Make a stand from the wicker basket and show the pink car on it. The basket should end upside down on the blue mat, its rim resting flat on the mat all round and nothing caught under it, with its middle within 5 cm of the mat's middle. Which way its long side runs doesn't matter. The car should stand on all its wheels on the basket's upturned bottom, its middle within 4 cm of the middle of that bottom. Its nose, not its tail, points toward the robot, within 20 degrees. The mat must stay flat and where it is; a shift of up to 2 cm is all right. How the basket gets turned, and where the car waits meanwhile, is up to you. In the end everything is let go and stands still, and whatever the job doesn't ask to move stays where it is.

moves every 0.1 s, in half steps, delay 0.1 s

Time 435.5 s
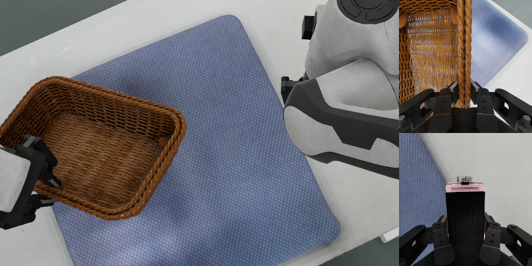C570 R548737351500600500600500493047e584603264 L447718311538593505466518408013e456604207

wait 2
R509502505500496500490 L508494501494498498490
R519502511500490500490 L516488504488494493490
R535502520500480500490 L528478510477486487490
R550502527499470502490 L536470518466480481490
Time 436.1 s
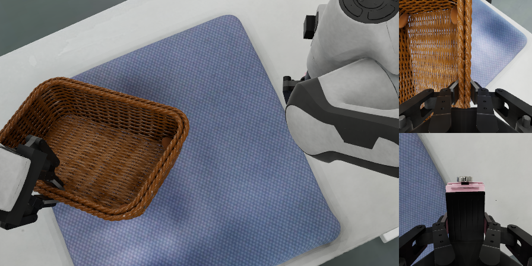C570 R550737351500600500600500495047e584604264 L450716310541591502467517407013e456604208

R563500536499462502490 L540470525458476480490
R575500545500456500490 L542472530454474481490
R581500551500452500490 L543476535452474480490
R585502553499450497490 L544478536449474481490
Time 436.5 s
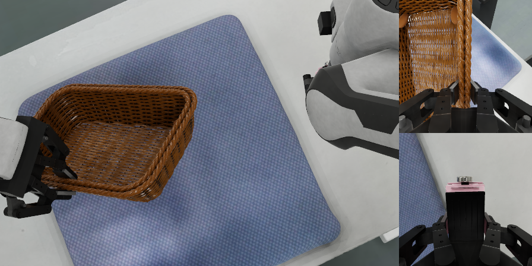C570 R559737355499600500599501514047e586604265 L457709312554584491479504402013e457604215

R579502551499452497490 L543480535449474481490
R574504547499456497490 L541480534449474481490
R559504541499464497490 L541480534449474481490
R550504533499470497490 L539478532449476481490
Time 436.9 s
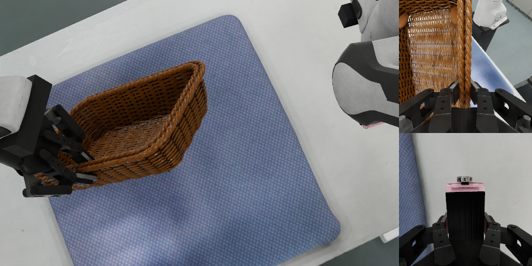C570 R570737361499600501594501534047e587604268 L465704315566573481489484402013e459605225

R533504525499478497490 L538478531447476481490
R521504518499486497490 L536478530447474481490
R512502513499490497490 L534480530447474481490
R510502512499494497490 L534482530447474481490
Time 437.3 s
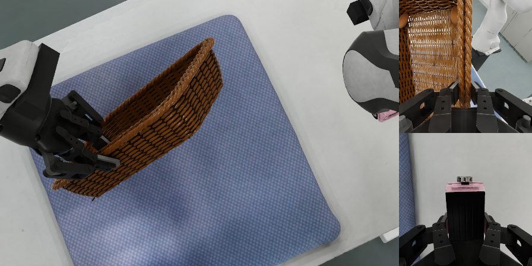C570 R573737363500600500591500540047e587604270 L473698319577558474496464407013e461608235

R508502512 L534484530447474481490
R508502512 L536488528448474479490
R507502509 L536492528448476479490
R506502507 L537498527448476479490
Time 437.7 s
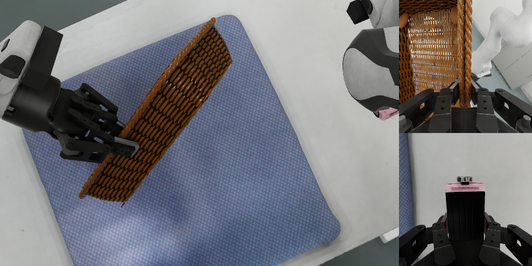C570 R573737364500600500591500542047e586604270 L480693322587541474501446416013e461610242

L540504525446476480490
L540508525446478480490
R496498499 L542514524446478478490
R496498499 L543518522446478478490
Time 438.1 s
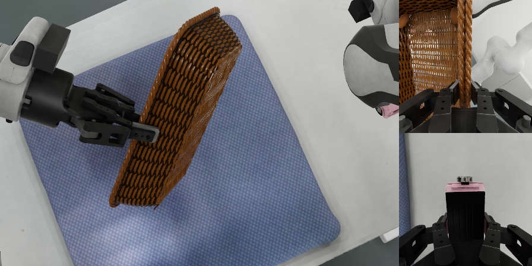C570 R574737364501600500590499543047e585604271 L487691326594525477501429430013e462613247

R496498499 L544526520444476477490
L544530519445476475490
L543536516445476475490
L544540514446478474490
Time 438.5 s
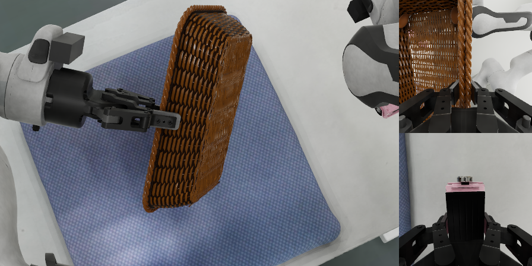C570 R574737364501600500590499543047e585604271 L494693330599508485499416446013e463616252

L544550514444478473490
L545556512444478473490
L545566512444478473490
L545574512444478473490
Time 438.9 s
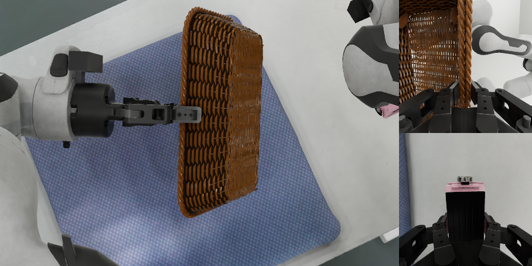C570 R574737364501600500590499543047e585604271 L501698333600492497491407465013e464619257

L544580514446480474490
L542584513446480474490
L534580511453484478490
L525576507458488482490
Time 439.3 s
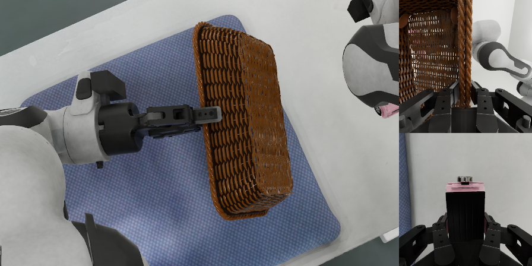C570 R574737364501600500591499542047e585604271 L508707337597479511481403483013e465624263

L504560500468494488490
L489544496477498494490
L471528491482500497490
L460518487484500498490
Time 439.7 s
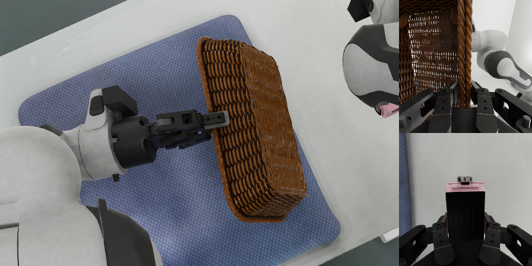C570 R574737364501600500591499542047e585604271 L509713337596477517478403490013e465627267

L452516485486502503514
L449516477484504509500
L447518472482506519512
L445518471481506529500
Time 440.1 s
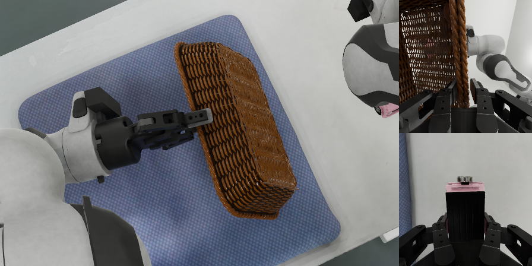C570 R574737364501600500591500542047e585604271 L502714337596479519481402490026e463626266

L447524472478506541509
L448528472477504549511
L457530471478502554518
L466532470478502554510
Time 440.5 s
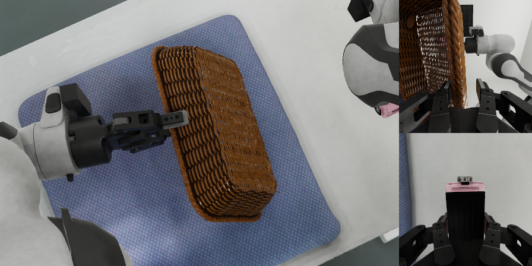C570 R574737364501600500591500542047e585604271 L492715337598499518500400494036e462621260

R486496493 L481534472478500554520
R471492487 L489536472477500556512
R444482477 L493536472478500554520
R426476470 L495536473478500554513
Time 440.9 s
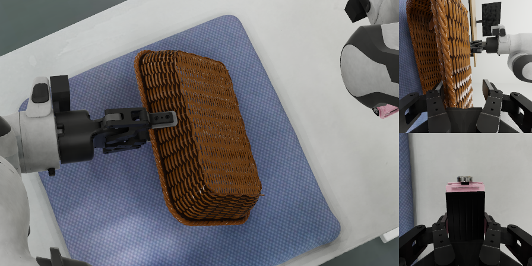C570 R571736363501600499590500543047e585604270 L489718336595525518525403499056e463615251

R435478474 L495530473481498540510
R431476472 L489532472482498536523
R430474470 L481538472482496536519
R430474470 L474544471482496536516
